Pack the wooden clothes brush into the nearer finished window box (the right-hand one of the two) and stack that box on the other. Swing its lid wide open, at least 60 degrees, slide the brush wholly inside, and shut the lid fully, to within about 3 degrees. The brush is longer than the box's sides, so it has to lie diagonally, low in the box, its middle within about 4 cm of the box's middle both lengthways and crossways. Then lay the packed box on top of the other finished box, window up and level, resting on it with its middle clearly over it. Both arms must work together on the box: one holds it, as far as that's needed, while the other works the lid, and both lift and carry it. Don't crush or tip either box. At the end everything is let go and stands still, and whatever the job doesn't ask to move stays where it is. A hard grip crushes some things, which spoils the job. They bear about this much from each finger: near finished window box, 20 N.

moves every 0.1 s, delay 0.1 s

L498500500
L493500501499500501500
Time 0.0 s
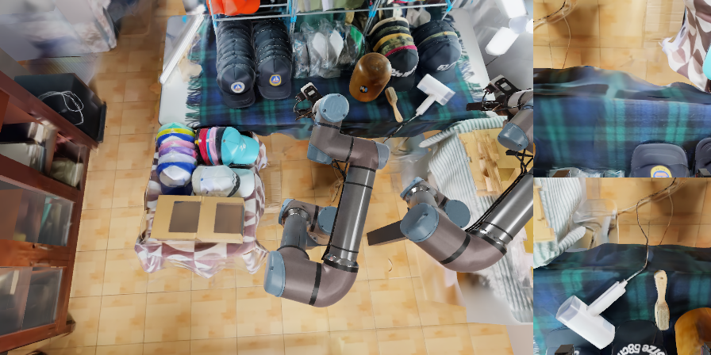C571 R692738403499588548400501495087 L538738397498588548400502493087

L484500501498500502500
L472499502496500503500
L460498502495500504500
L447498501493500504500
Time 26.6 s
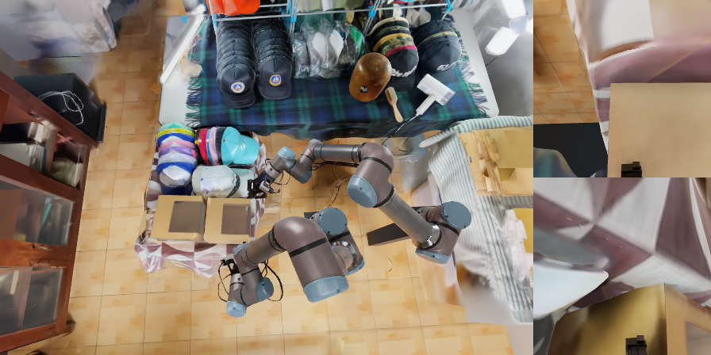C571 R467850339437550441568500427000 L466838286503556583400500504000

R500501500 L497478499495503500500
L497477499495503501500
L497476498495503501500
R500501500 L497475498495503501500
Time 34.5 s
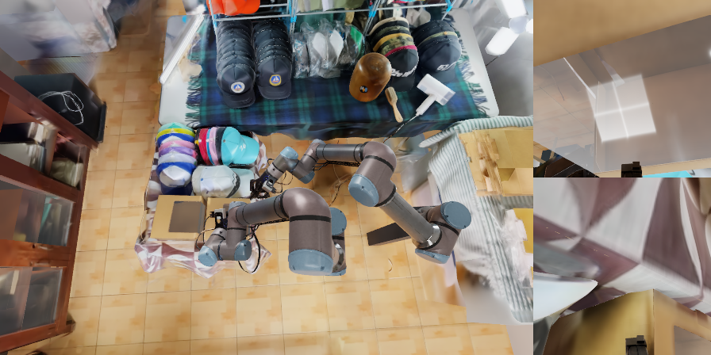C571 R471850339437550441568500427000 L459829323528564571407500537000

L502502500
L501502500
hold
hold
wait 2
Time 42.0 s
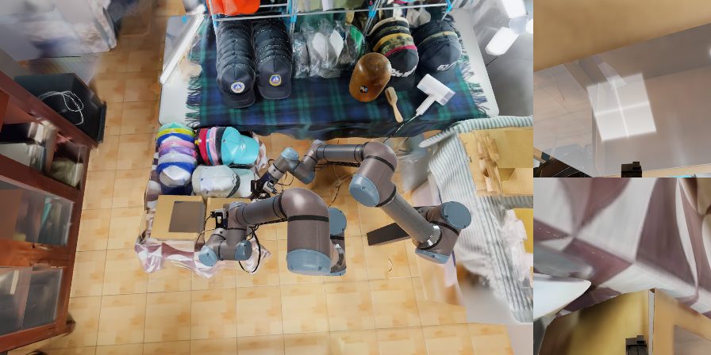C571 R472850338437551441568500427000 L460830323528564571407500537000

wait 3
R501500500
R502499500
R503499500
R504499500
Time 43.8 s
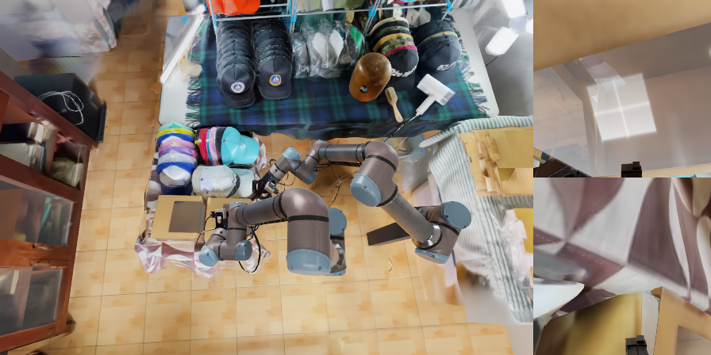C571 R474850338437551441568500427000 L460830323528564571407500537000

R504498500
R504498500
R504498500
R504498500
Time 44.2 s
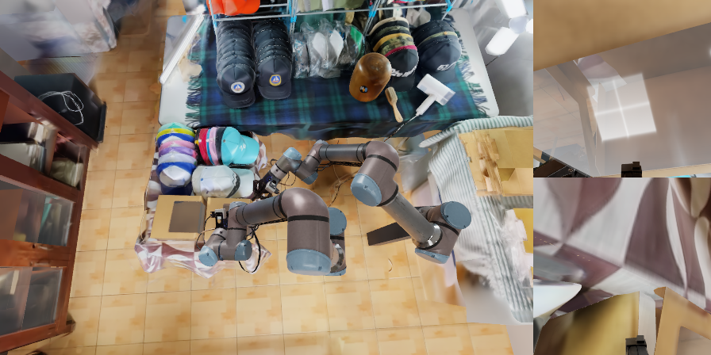C571 R474849338437551441568500427000 L460830323528564571407500537000

R504498500
R503498500
R502499500
hold
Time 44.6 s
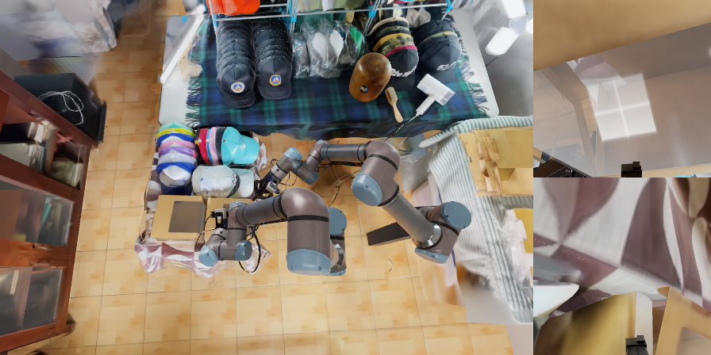C571 R475849338437551441568500427000 L460830323528564571407500537000

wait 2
R502499500
R503498500
R504498500
R504497500
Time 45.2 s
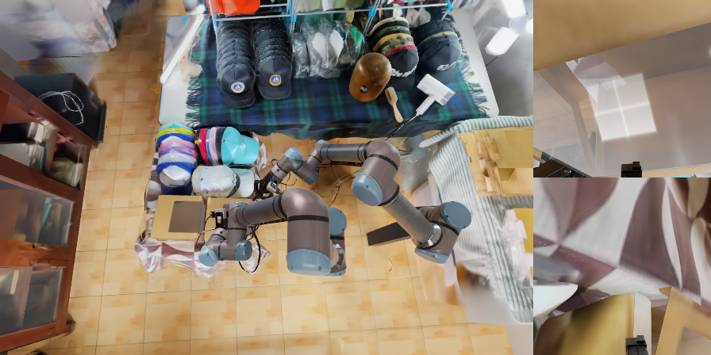C571 R476849338437551441568500427000 L460830323528564571407500537000

R504497500
R504497500
R503498500
R503498500
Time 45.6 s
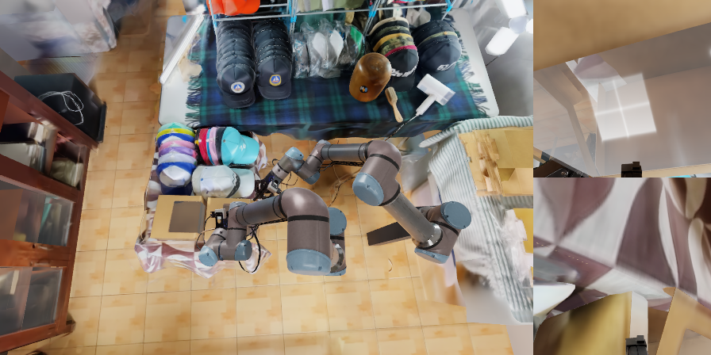C571 R477849338437551441568500427000 L460830323528564571407500537000

R503498500
R504497500
R504497500
R504497500
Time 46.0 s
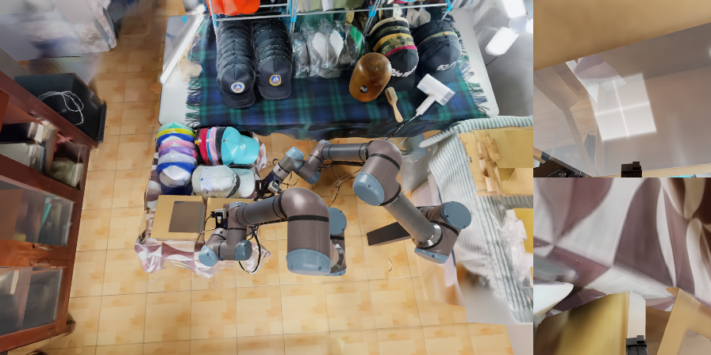C571 R478848338437551441568500427000 L460830323528564571407500537000

R504497500
R504498500
R503498500
R502498500
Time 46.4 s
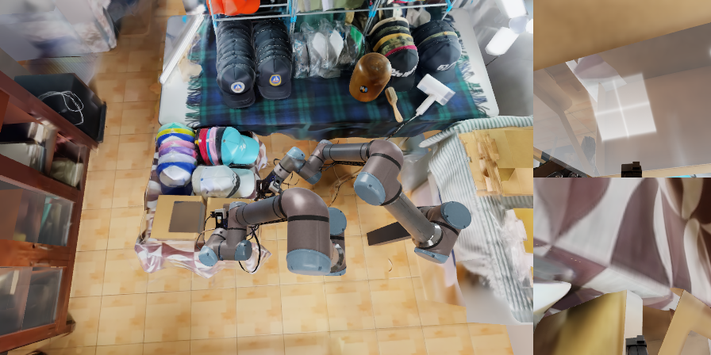C571 R478848338437551441568500427000 L460830323528564571407500537000

hold
hold
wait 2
R499501502499496501500
R498502503499493501500
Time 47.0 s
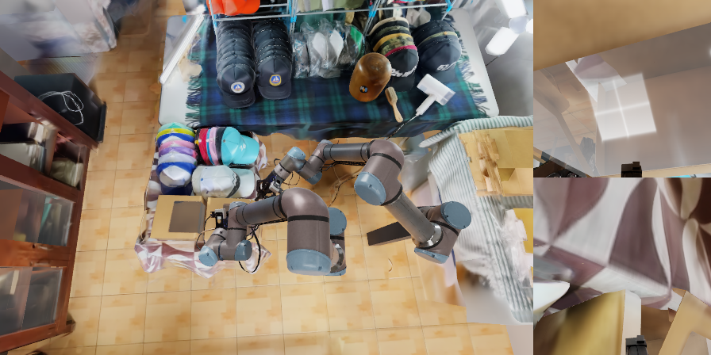C571 R479848338437551441568500427000 L460830323528564571407500537000

R496505503499488500500
R494507503499484500500
R494510502500482500500
R493510502500480500500
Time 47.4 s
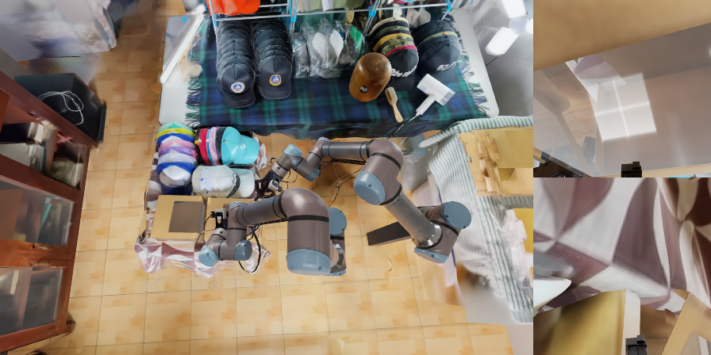C571 R478848338442550436574500433000 L460830323528564571407500537000

R494510500500481500500
R494509497500482500500
R495507490499487500500
R496505485499492500500
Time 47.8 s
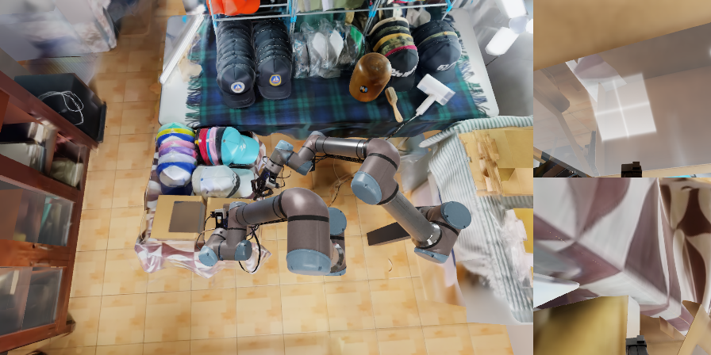C571 R476850338453550427584500446000 L460830323528564571407500537000

R497504486499496500500
R502501485
R507499486
R508499490
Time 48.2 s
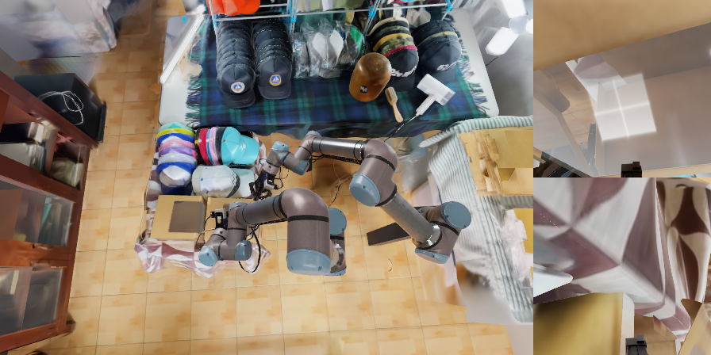C571 R476851334457550425587500450000 L460830323528564571407500537000

R512494493
R514491496
R517490498
R519488500
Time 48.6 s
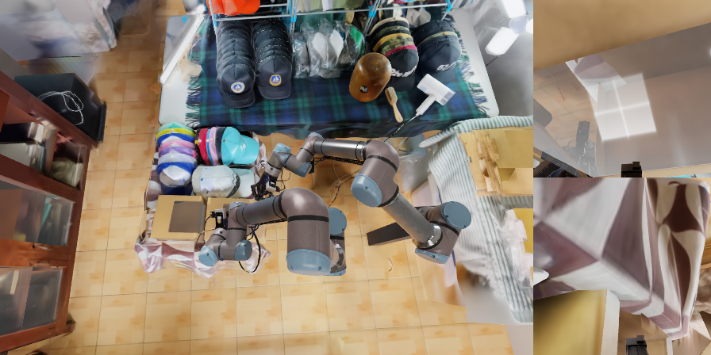C571 R478850332457550425587499450000 L460830323528564571407500537000

R515490501
R519484501
R523478501
R524469501
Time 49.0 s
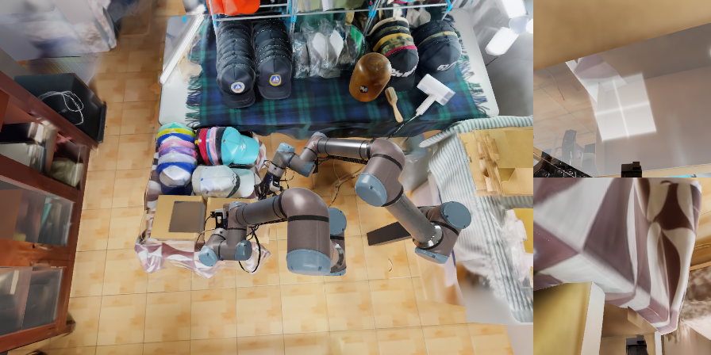C571 R483847331457550425587500450000 L460830323528564571407500537000

R524463501
R519458502
R514454502
R506452502
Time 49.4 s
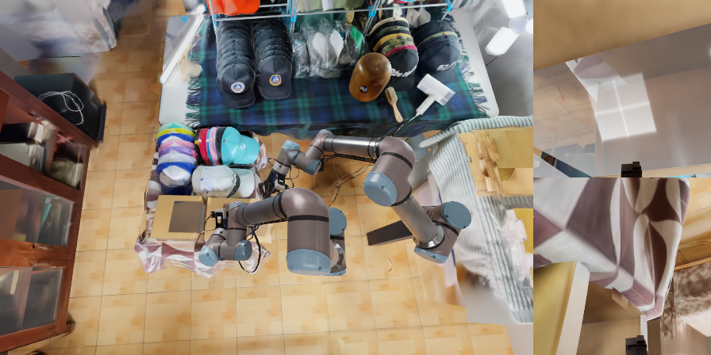C571 R488839331457550425587500450000 L459830323528564571407500536000

R499451501
R491452502
R484453502
R485464502
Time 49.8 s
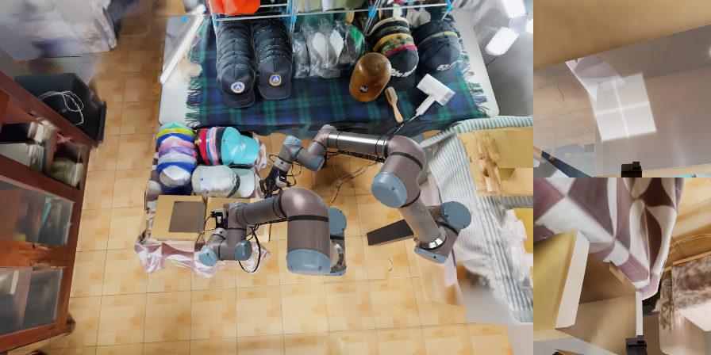C571 R488828331457550425587499450000 L459830323528564571407500536000

R489475501
R493485501
R496492501
R498495501
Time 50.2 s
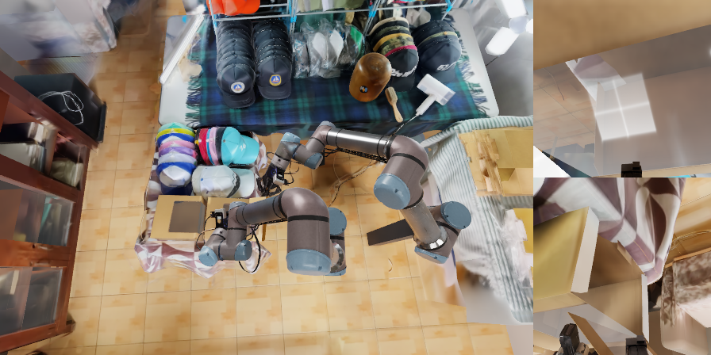C571 R486821332457550425587499450000 L459830323528564571407500537000

R499497501
R499498501
hold
hold
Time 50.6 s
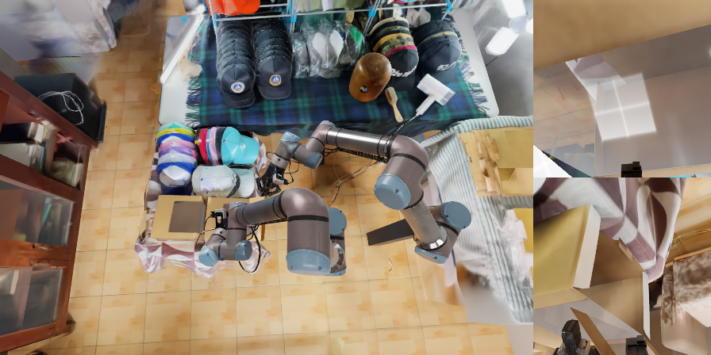C571 R485820332457550425587500450000 L459830323528564571407500537000

R501501503 L501495498
R502503506 L501489498
R503504508 L501483497
R504505509 L499479497
R504505511 L496477496499498501514
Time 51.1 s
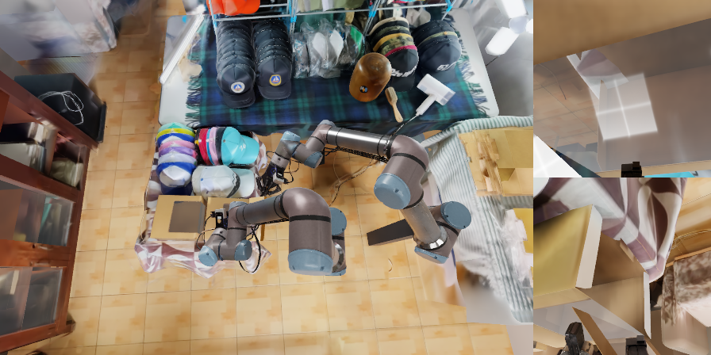C571 R485820333457550425587500450000 L460828323529564571407501537000

R504506512 L494477494498496501508
R503506514 L492477494497494501508
R503507515 L490477493496493500508
R503507512 L492481494497494500500
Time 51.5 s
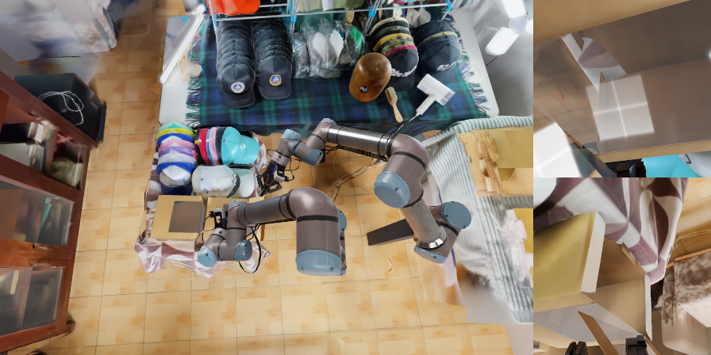C571 R486820335457549425587500450000 L459823322527565571406501534009

R503506512 L490481494496493500509
R503505512 L489482493496492500513
R503504513 L487481493495490500513
R503504514 L485480492495489501513
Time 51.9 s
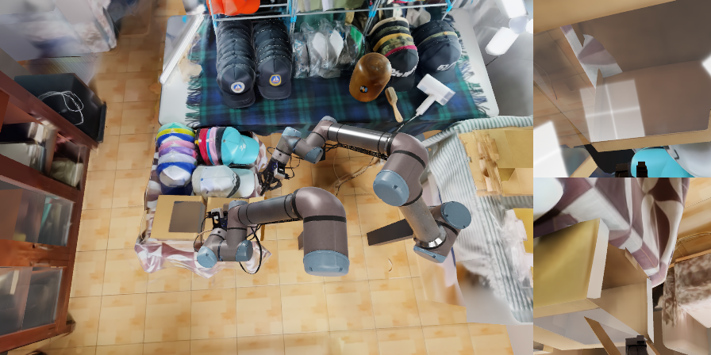C571 R486821338457549425587500450000 L457819321523567570404502529011

R503504513 L486481493495489501508
R509494515501505499514 L481474490493485501513
R514485516502509498512 L477467487490481500513
R520474517503514497523 L472461485488477500527
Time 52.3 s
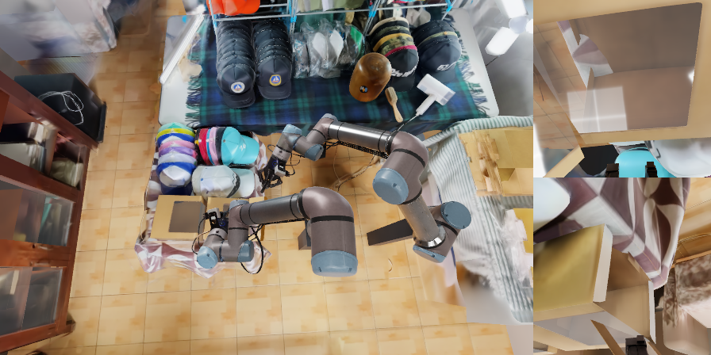C571 R487820342456550425586500449000 L453814319516571569402503519021

R524465517503517497523 L469456483487474500527
R526461517503518497523 L467454482486473501534
R527459517503519497522 L466453482486472501527
R528458517503520497524 L466452482486472501534
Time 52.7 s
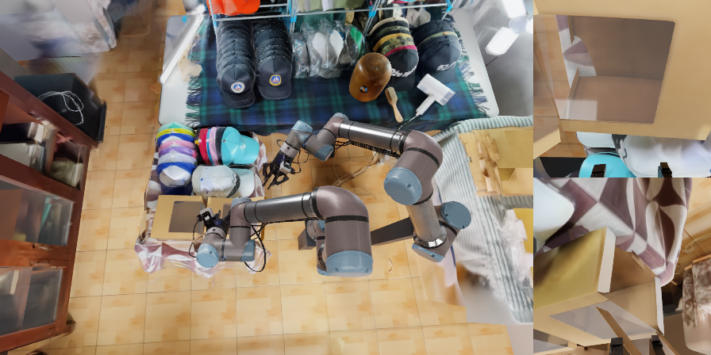C571 R492813346448552433579499439022 L447805315503578563400505499044

R528458517503520497522 L466452482486472501526
R528458517503520497524 L466451482486472500534
R528458517503520497522 L466451482486472500526
R522468513503515498513 L474462486490479501520
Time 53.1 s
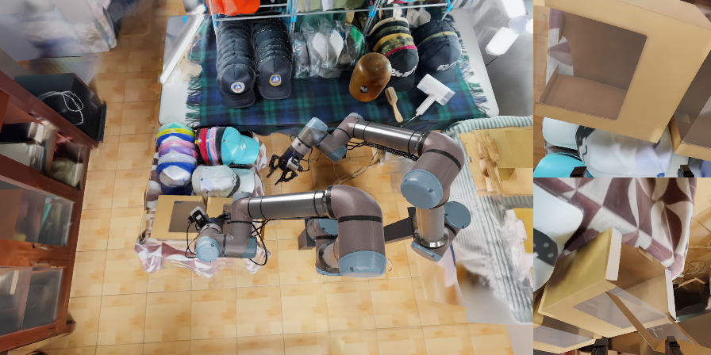C571 R499802350439555443568499427044 L439794311490585552403503476070

R516479509502511499512 L483473490493485501514
R510489505501506499500 L490483494496492501508
R505496502501503500500 L495490497498496500500
R503499501 L497494499
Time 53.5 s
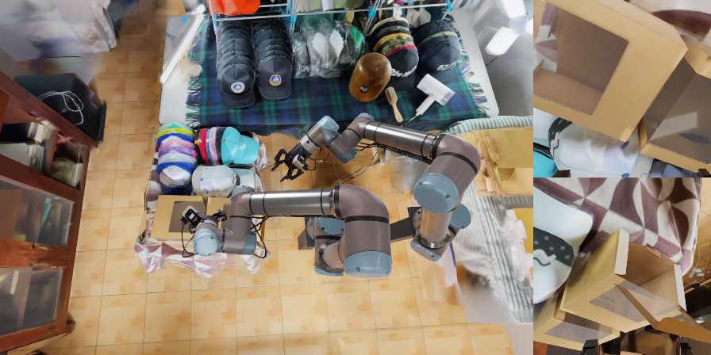C571 R503795352434557451560500420056 L434787308482588544408501462087

L499496500
L499497500
hold
hold
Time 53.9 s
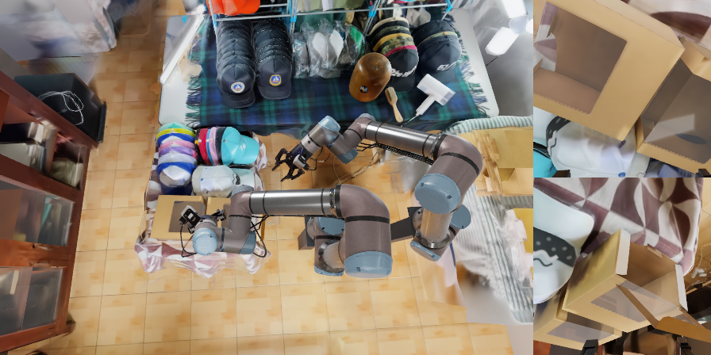C571 R503795352434557452559500419057 L433786308482589543408501461087

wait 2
L500501500500499500500
L499502500500497498500
L497504501499493496500
L495505501498489493500
L492507502497484489500
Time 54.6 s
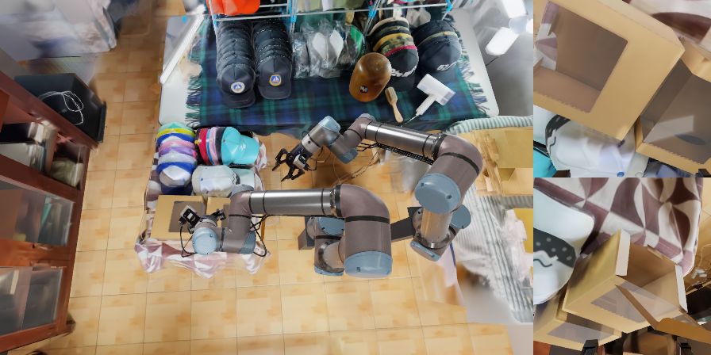C571 R503795352434557452559501419057 L433786308482589542409502458087

L489508503496480486500
L487509503494476484500
L486510504493472483500
L485511504492469482500
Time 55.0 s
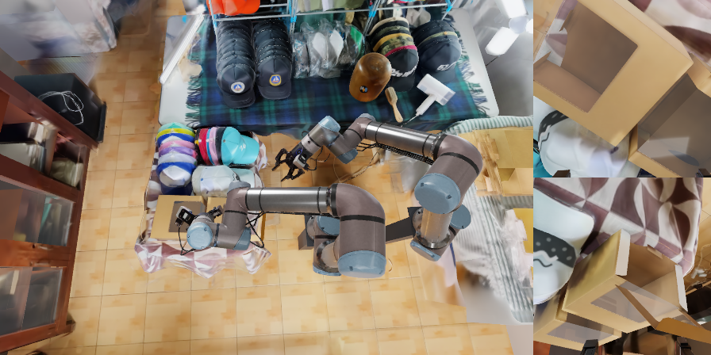C571 R503795353434557452559500419057 L430788309485592537417509445087

L484511505491466482500
L483510505490465483500
L483509505488464484500
L483508505488464485500
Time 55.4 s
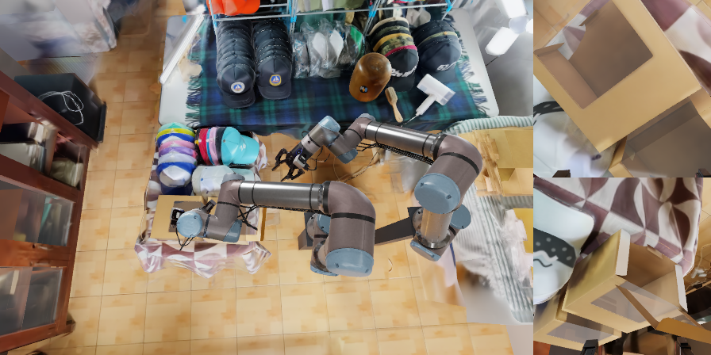C571 R503795352434557452559500419057 L427790310491596527437515424087

L484508505487464487500
L484507506487465488500
L485506506487467490500
L486505506488469492500
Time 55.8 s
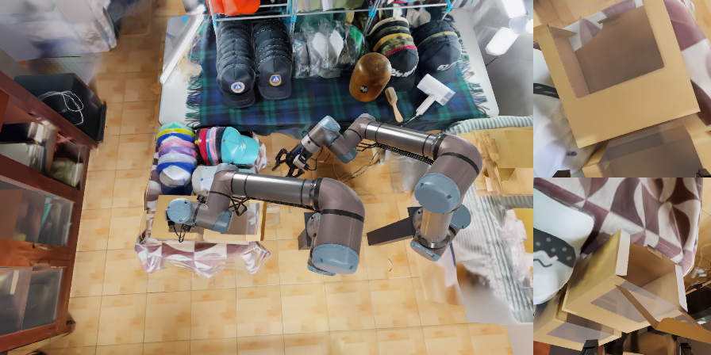C571 R503795352434557452559500419057 L423792311496599515464512408087

L488503505488472494500
L490503504490476496500
L492502503491481497500
L494502503494486498500
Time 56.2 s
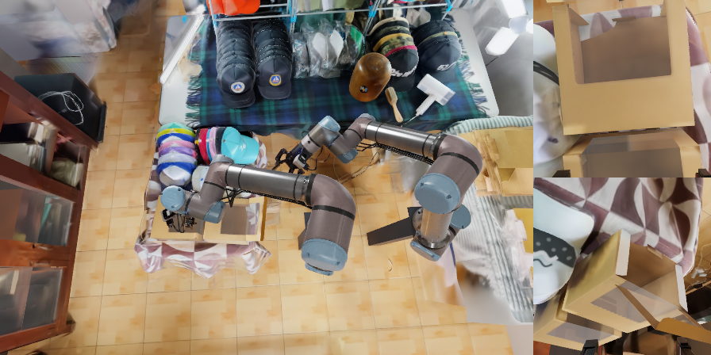C571 R503795353434557452559500419057 L420792312499600505487504401087

L496501502496491499500
L497501501498495499500
L498501501
hold
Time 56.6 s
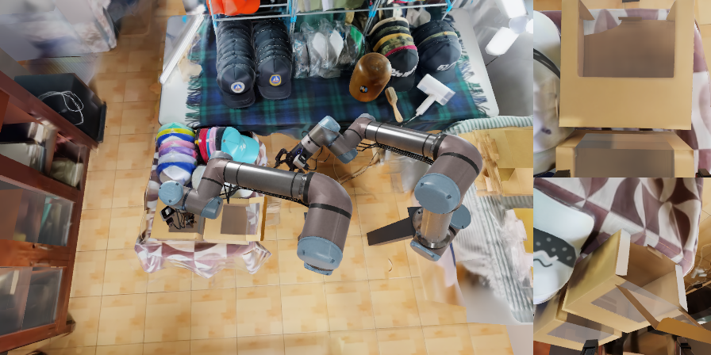C571 R503795353434557452559500419057 L419792313500600501496501400087

hold
hold
hold
hold
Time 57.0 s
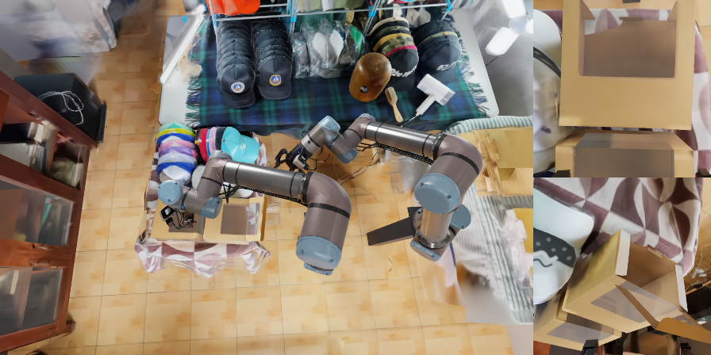C571 R503795352434557452559500419057 L418793313500600500497500400087

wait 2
L497523499500500499500
L494572496500501496500
L496620491499502494500
L498610490500501494500
L503606489500501494500
L505573491500501496500
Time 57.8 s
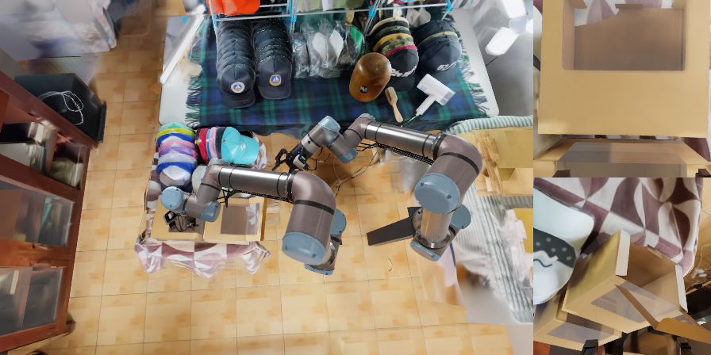C571 R503795352434557452559500419057 L417814312504600500496500400087

L505546494
L503526496
L502513498
L501506498
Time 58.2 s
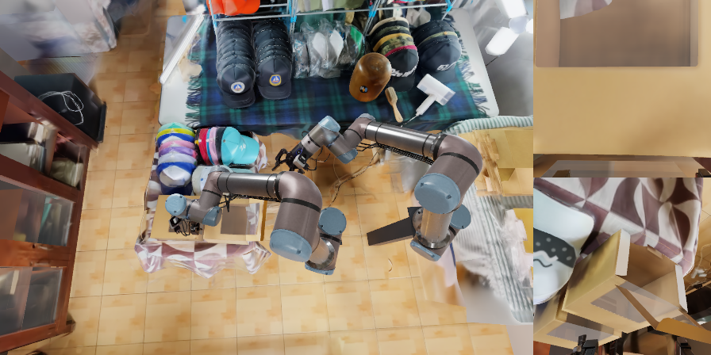C571 R503795352434557452559500419057 L418827311507600500495500400087

L501503499
L501502499
hold
hold
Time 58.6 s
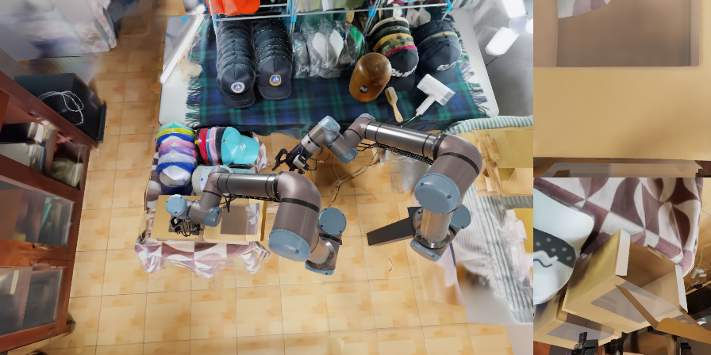C571 R503795352434557452559500419057 L418829310507600500495500400087

hold
L500503500
L500507500
L500509500
L500512500
L500512500
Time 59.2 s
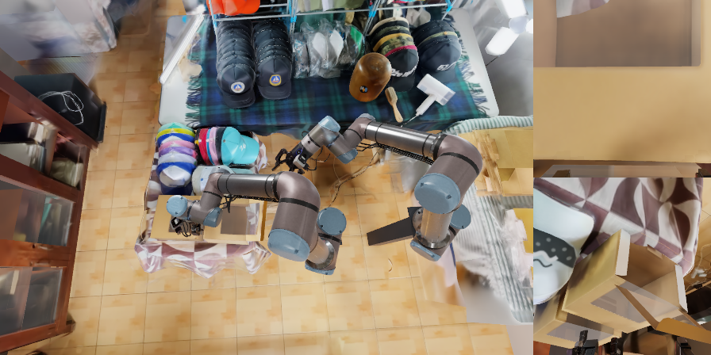C571 R503795352434557452559500419057 L418830310507600500495500400087

L500512500
L500511500
L500510500
L499509500
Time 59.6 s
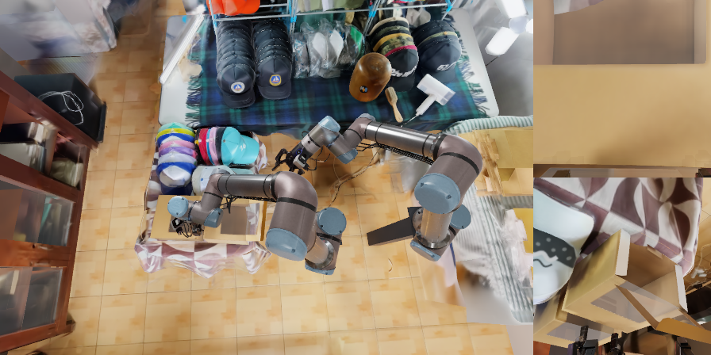C571 R503795352434557452559500419057 L418833310507600500495500400087

L499508500
L499508501
L500507501
L500507501
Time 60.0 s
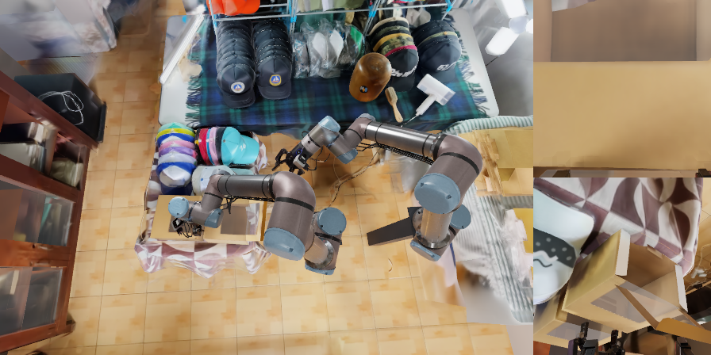C571 R503795352434557452559500419057 L418835310507600500495500400087

L500505500
L500505501
L500504501
L500504501
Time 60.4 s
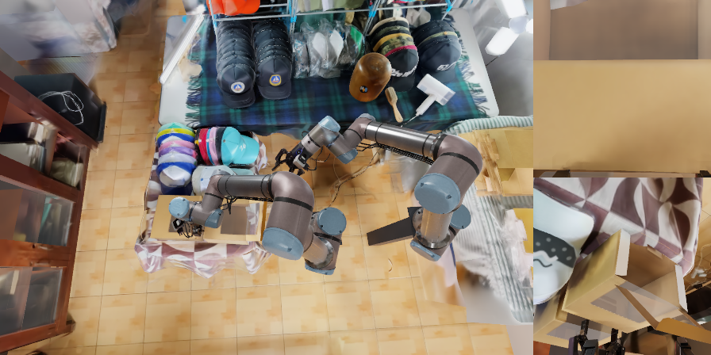C571 R503795352434557452559500419057 L418836310507600500495500400087

L500504501
L500504501
L500504500
L500504500
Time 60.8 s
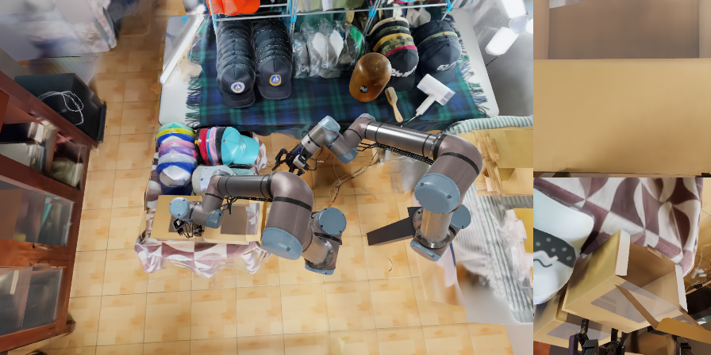C571 R503795352434557452559500419057 L418837310507600500495500400087

L500504501
L500504501
L500504501
L500504501
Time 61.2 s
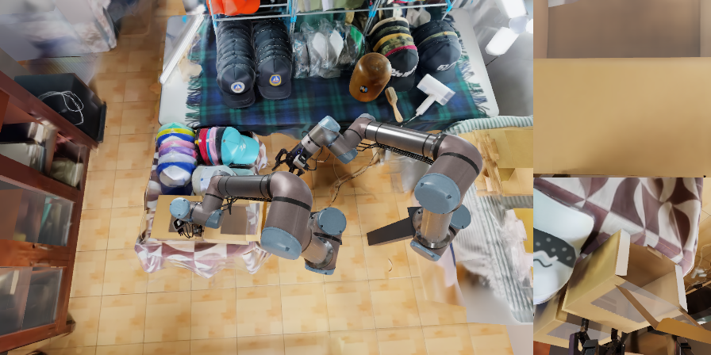C571 R503795352434557452559500419057 L418838310507600500495500400087

L500503501
L499502501
hold
hold
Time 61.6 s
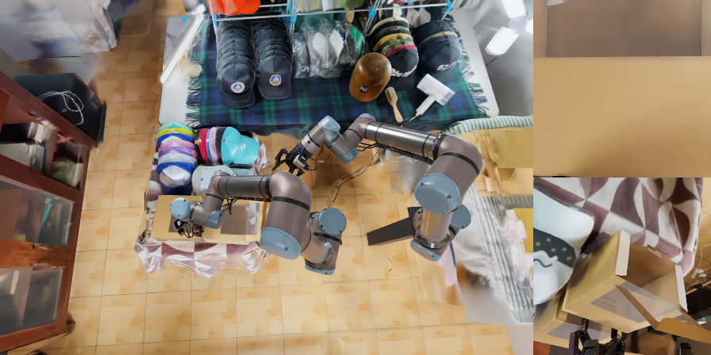C571 R503795352434557452559500419057 L418839310507600500495500400087

hold
R503499507500502499500
R514496525500507498500
R532492553500515497500
R556487585501524495500
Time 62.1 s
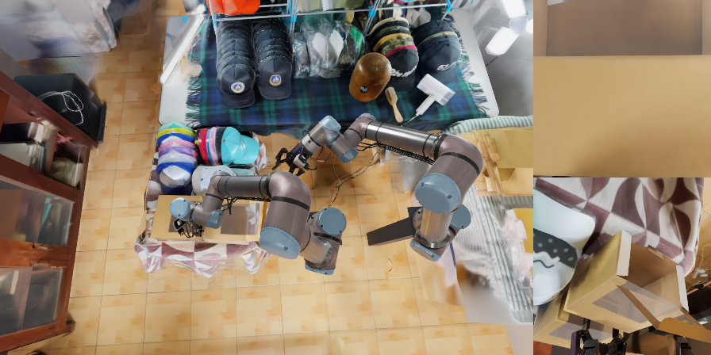C571 R504795354433558453558500418057 L418839310507600500495500400087

R583482615501534494500
R572485597501529495500
R595483611501536494500
R574488582501528496500
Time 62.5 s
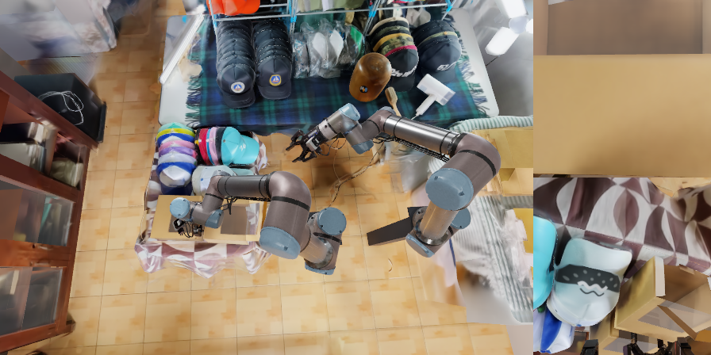C571 R520791377427561469538499407057 L418839310507600500495500400087

R602486597501536495500
R581490573501528496500
R614488589500539495500
R590491567500531496500
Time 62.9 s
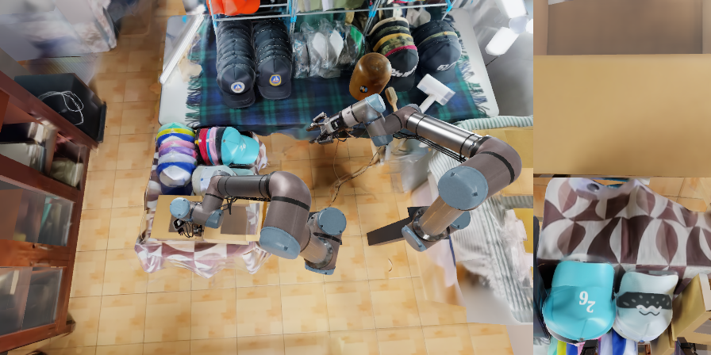C571 R541788398424564490512498401057 L418839310507600500495500400087

R625489578500541496500
R599492558500532497500
R633492564500543496500
R604495547500533497500
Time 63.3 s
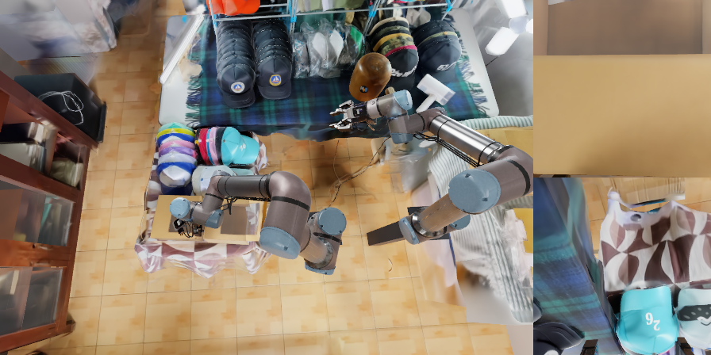C571 R566785416426567512482499402057 L418839310507600500495500400087

R636495549500544497500
R605497534500534498500
R634497533500543498500
R603499522500533499500
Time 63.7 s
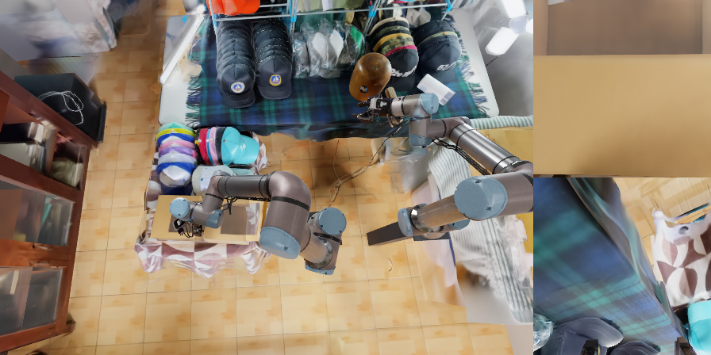C571 R595784428436568534452499412057 L418839310507600500495500400087

R628500517500542499500
R643502509500548500500
R617502504500540500500
R624504496501543500500
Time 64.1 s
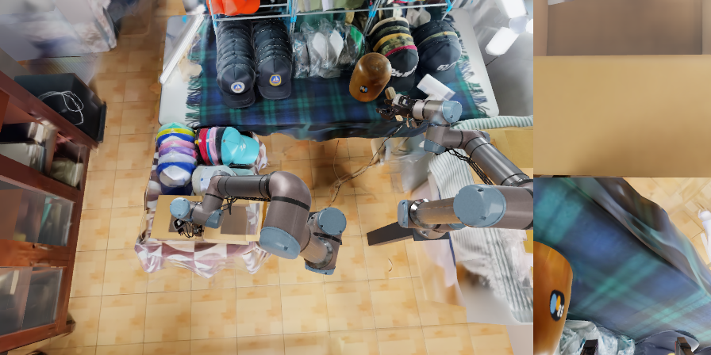C571 R625783432451569554426500433057 L418839310507600500495500400087

R620506488502543501500
R616507483502542501500
R602508480502538501500
R578507482502530501500
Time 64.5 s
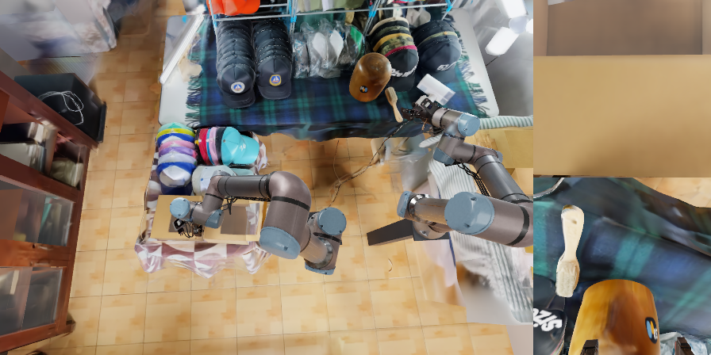C571 R654784431473568568407500463057 L418839310507600500495500400087

R551505487501520500500
R530503492501512500500
R515502495500506500500
R507502498
